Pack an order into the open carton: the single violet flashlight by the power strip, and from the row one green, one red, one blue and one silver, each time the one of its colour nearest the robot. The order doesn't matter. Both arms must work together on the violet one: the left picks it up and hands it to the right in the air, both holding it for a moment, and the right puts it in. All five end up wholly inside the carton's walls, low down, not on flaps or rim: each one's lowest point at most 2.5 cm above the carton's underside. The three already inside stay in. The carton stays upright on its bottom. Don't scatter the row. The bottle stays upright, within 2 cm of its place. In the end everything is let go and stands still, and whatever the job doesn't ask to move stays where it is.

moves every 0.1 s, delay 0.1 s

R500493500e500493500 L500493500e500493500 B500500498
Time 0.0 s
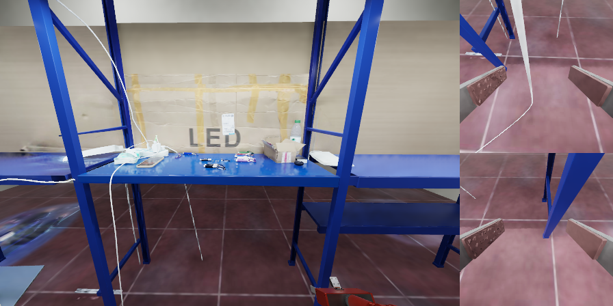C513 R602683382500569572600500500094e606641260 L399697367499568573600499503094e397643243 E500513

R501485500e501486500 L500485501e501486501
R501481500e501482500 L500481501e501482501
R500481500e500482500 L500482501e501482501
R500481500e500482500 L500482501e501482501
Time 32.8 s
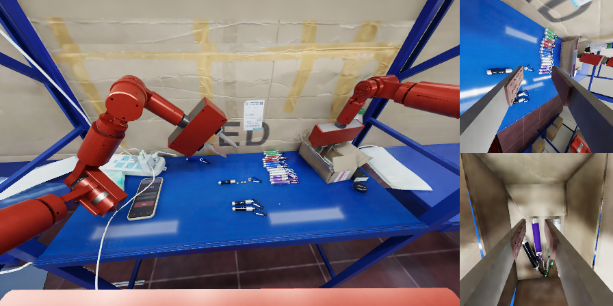C538 R599608384502597522598494518027e624521306 L502578355566571526570430512042e412574316 E500538

hold
R500491500501500500500
R500483500502500501500
R500464500505500501500
R500448501506500501500
R497440501508500502500
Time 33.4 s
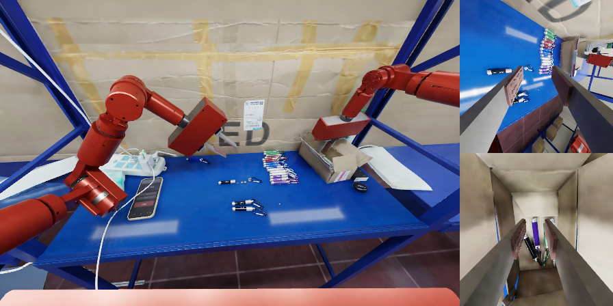C538 R599597384501596527598494518027e625516302 L502578355566571526570430512042e412574316 E500538

R495440499509500502500
R482458494511500503519
R469476489512501503519
R465491487512501503523
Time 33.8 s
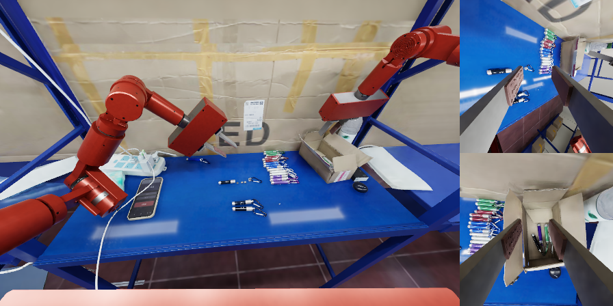C538 R593577382497591540599496516043e627505293 L502578355566571526570430512042e412574316 E500538

R465498488511501503517
R462504485511501502523
R458507482512501502517
R456514475512501502515
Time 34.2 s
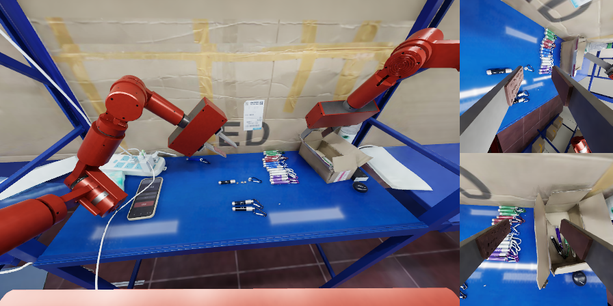C538 R577577376494583555599498513078e625498286 L502578355566571526570430512042e412574316 E500538

R456520470511501502510
R460526468509500501500
R464530466508500501500e430479484
R473534476506499500500e434491494
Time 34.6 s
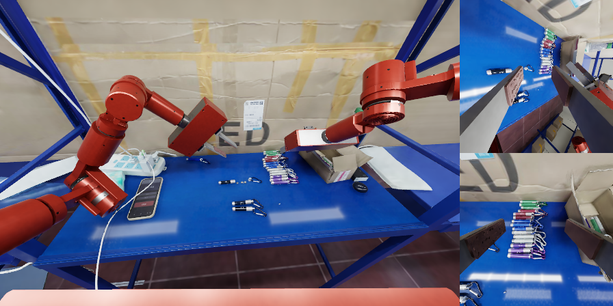C538 R558587363492574567600502510090e608489281 L502578355566571526570430512042e412574316 E500538

R480537488504498498500
R489535500
R495531506
R499521507e507519527
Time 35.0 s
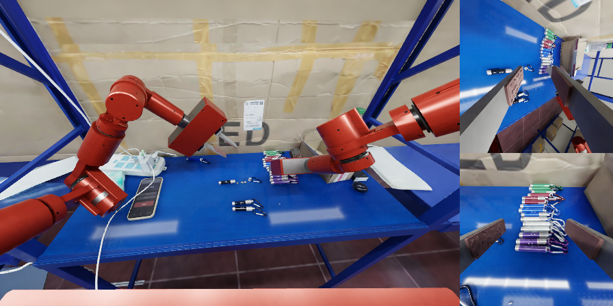C538 R551601359491570571599501511090e589490283 L502578355566571526570430512042e412574316 E500538

R500514504e514516522
R500506502
R500502501
hold
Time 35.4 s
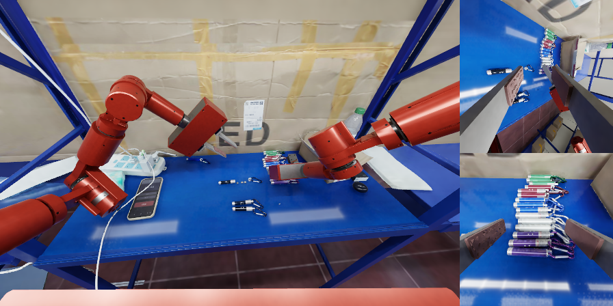C538 R551607360492571570599500511090e591495291 L502578355566571526570430512042e412574316 E500538

hold
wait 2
R499502502
R499505503
R499510505
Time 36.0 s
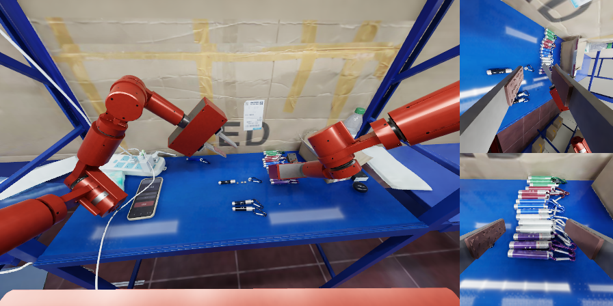C538 R551607361492570570599501511090e591496292 L502578355566571526570430512042e412574316 E500538

R499513506e508516517
R500510504e511515516
R500507502
R500503501
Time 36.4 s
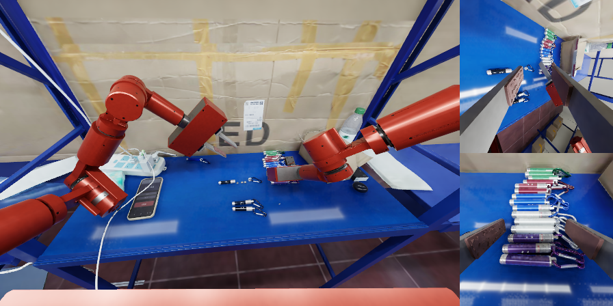C538 R551612363492571570599500511090e593501296 L502578355566571526570430512042e412574316 E500538

hold
hold
hold
R500500500500500500460
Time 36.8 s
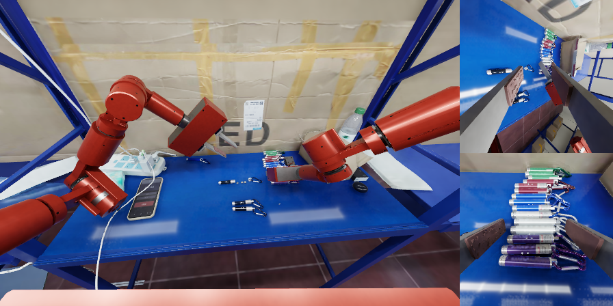C538 R551612363492571570599500511090e593501297 L502578355566571526570430512042e412574316 E500538

R500500500500500500460
R500500500500500500460
R500500500500500500460
R500500500500500500460
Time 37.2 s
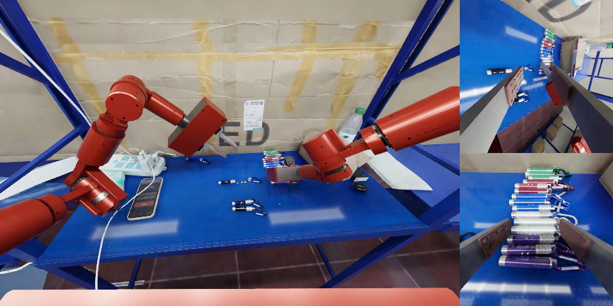C538 R551612363492570570599500511072e593501297 L502578355566571526570430512042e412574316 E500538

R500499500500500500460
R500498500
R500496500
R500488500
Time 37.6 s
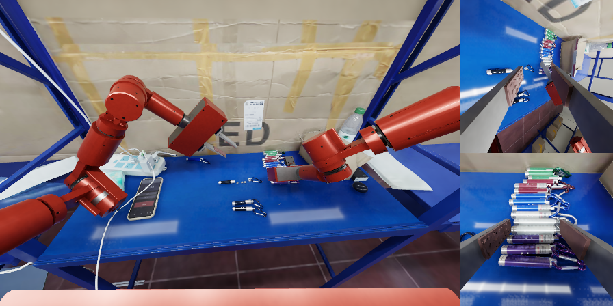C538 R551612363492571570599500511072e593501296 L502578355566571526570430512042e412574316 E500538

R500481500e512491492
R500465503499506503490e515485486
R500453506498512506490
R500447510497519509490
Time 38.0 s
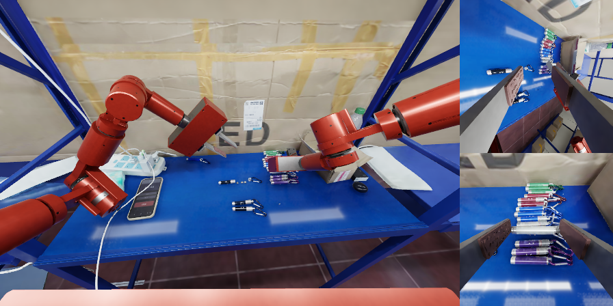C538 R551598364495571570600504503072e597496292 L502578355566571526570430512042e412574316 E500538

R502445512495525511490
R510456513495526511490
R518467514495526511490
R529480515494526511490
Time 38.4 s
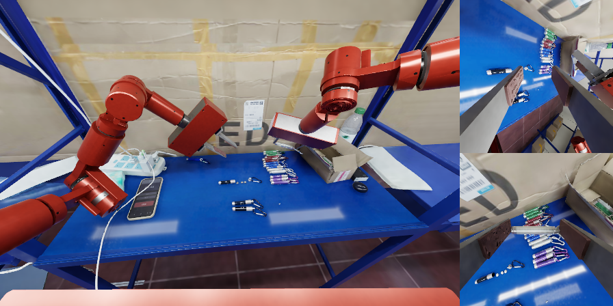C538 R555578371509576564592518465072e600493288 L502578355566571526570430512042e412574316 E500538

R535489516494526511490
R540495516494526511490
R542498516495526511490
R545503515495526511490
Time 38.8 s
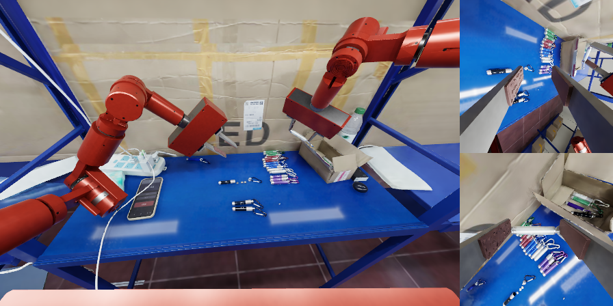C538 R571575378518583552567528432072e604497292 L502578355566571526570430512042e412574316 E500538

R545507514494526511490
R546513511494525510490
R546517509495524510490
R534514505496518507490
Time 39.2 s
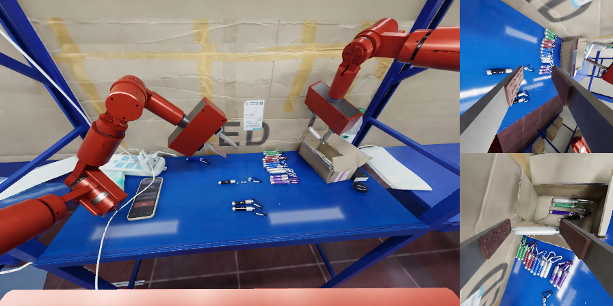C538 R589578383521589539537530412072e609503297 L502578355566571526570430512042e412574316 E500538

R521510503497511505490
R509505501499504503490
R503501500
hold
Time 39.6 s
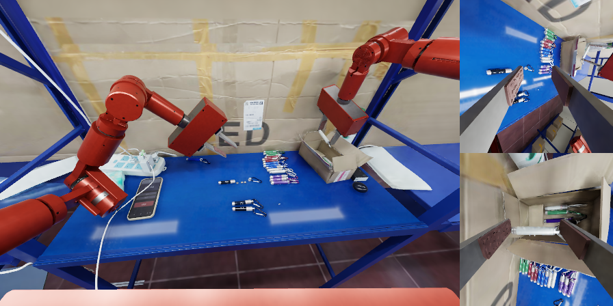C538 R597582384521592533522528407072e613507300 L502578355566571526570430512042e412574316 E500538

hold
hold
R500504500499500500490
R500509500
R499520500496500501490
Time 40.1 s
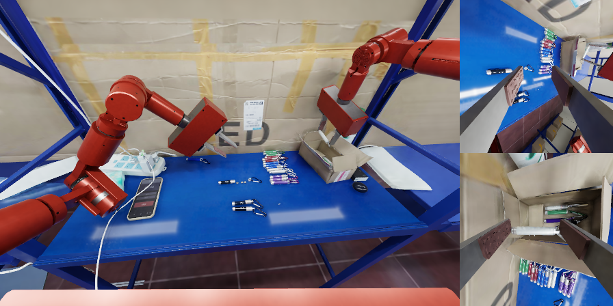C538 R597583384521592533522528407072e613508301 L502578355566571526570430512042e412574316 E500538

R499529501494499502490
R499534500494499502490
R499534500494500502490
R499533500494499502490
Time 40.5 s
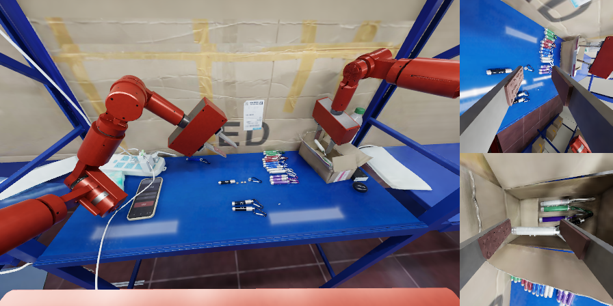C538 R597595384519595526522521405072e612514305 L502578355566571526570430512042e412574316 E500538

R499532500494499502490
R499523500496500501490
R499515499498500501490
R499506500499499500514
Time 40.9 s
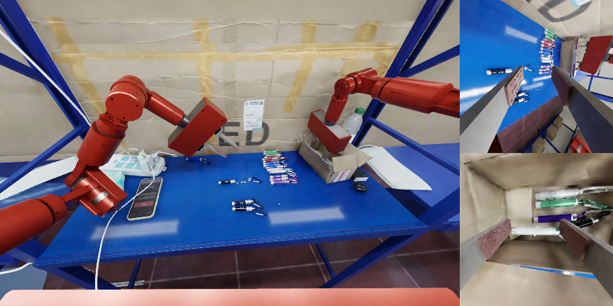C538 R597607384516597519522515404072e611522310 L502578355566571526570430512042e412574316 E500538

R500501500499499500512
R500500500500500500508
hold
hold
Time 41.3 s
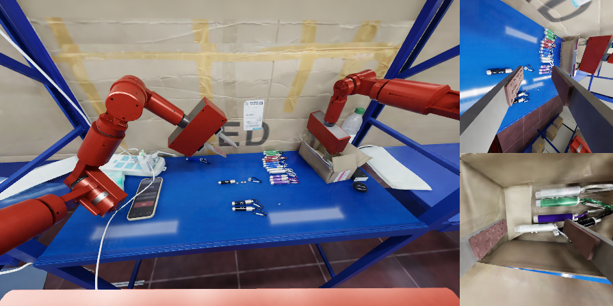C538 R597607384516597519523515404085e611522310 L502578355566571526570430512042e412574316 E500538

hold
hold
R500491500501500500500
R500482500502500499500
R500463501505501498500
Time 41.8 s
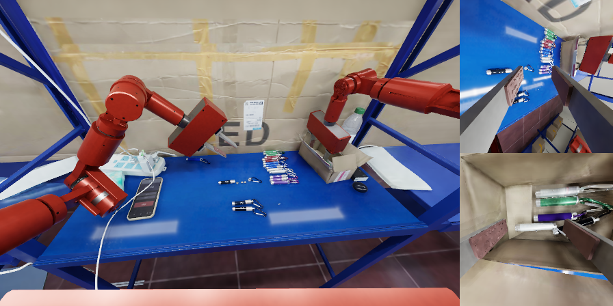C538 R596605384516597519523515404084e611521309 L502578355566571526570430512042e412574316 E500538

R500448501507501498500
R497441500509497497500
R494440499510494495500
R485459498509485492500
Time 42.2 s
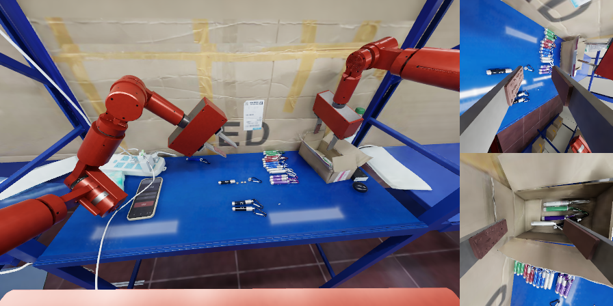C538 R596584384520593530526525407084e611510302 L502578355566571526570430512042e412574316 E500538

R476479495508477490500
R472492493507474490500
R472497495506473489500
R473500494506473489504
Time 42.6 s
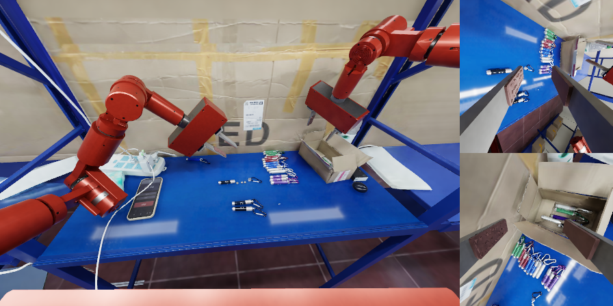C538 R585576382519586547559528424084e612500294 L502578355566571526570430512042e412574316 E500538

R472502493506474489500
R471504492506474489500e495488488
R470507490506474489500
R469511487506474489500
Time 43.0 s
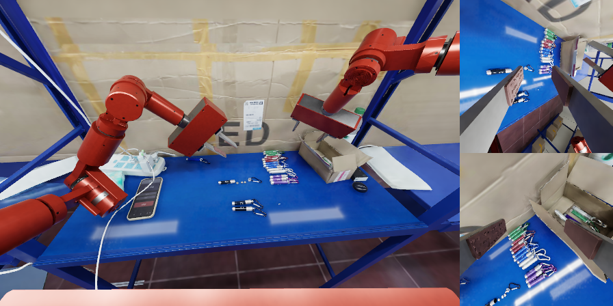C538 R571578378510578562590520461088e610495289 L502578355566571526570430512042e412574316 E500538

R466515484505473489500
R464523479505474489500
R462530475505474490500
R469536482504480492500
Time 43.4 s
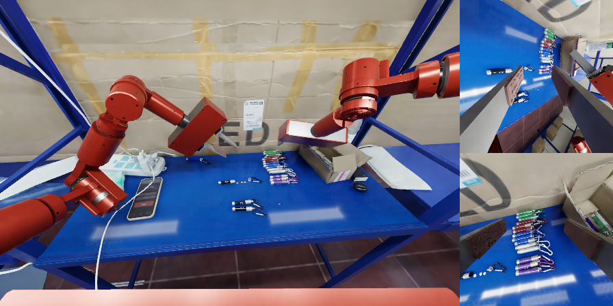C538 R558586371498573569600508495088e606493288 L502578355566571526570430512042e412574316 E500538

R478539491503486494500
R489535501502492496500
R496531507
R499522507
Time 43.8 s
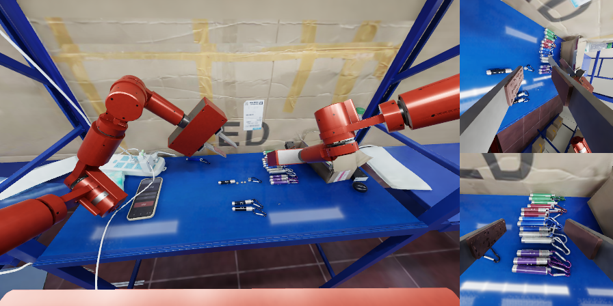C538 R550601368491570571599500513088e598497292 L502578355566571526570430512042e412574316 E500538

R499514504
R499506502
R499502500
hold
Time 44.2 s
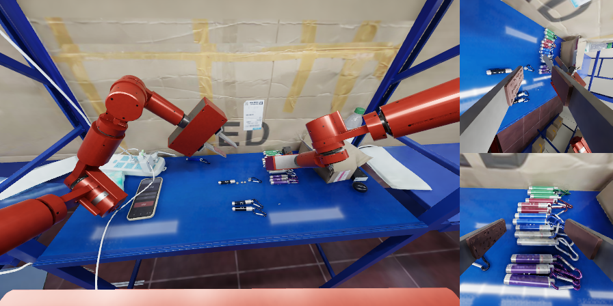C538 R549606370491570571599500513088e596501297 L502578355566571526570430512042e412574316 E500538

hold
R500503502
R499506504
R499511506499501501500
R498515507
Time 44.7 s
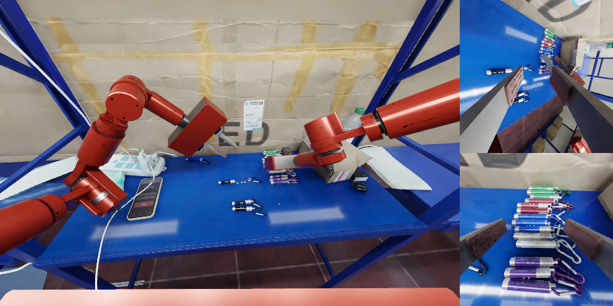C538 R549608372491570571599501512088e596502298 L502578355566571526570430512042e412574316 E500538

R499511504
R499507502e504509507
R500503501e505506505
hold
